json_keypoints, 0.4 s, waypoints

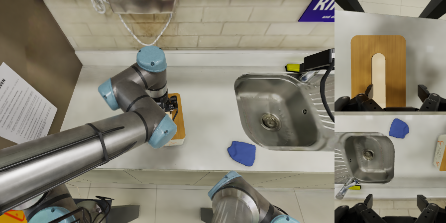R 375 -363 431, 48 0 -87, 0 100 0, 87. L 407 46 124, 1 0 -100, -10 99 0, 87. Camera 80 -9 755, 47 3 -88, 3 -100 -2
{"right": {"points": [316.5, -363.4, 535.6, 374.6, -416.7, 430.4, 374.6, -309.4, 430.8]}, "left": {"points": [406.3, 45.9, 243.6, 401.5, 99.0, 123.4, 412.6, -7.6, 123.7]}}

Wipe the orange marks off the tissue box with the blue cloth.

{"right": {"points": [331.9, -402.0, 430.4, 359.0, -437.8, 306.9, 397.3, -341.3, 333.8]}, "left": {"points": [405.4, 43.9, 241.0, 399.8, 97.2, 121.0, 411.0, -9.3, 121.0]}}
